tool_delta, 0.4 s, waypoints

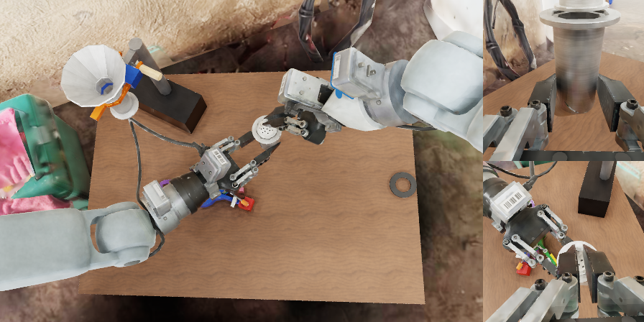R -32 679 247, -69 71 13, 19 0 98, 8. L -35 775 249, 79 17 58, 59 0 -80, 34. Camera 967, -11 96 26, 99 11 0

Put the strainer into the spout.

R496501503501500498492 L500500500500499498487
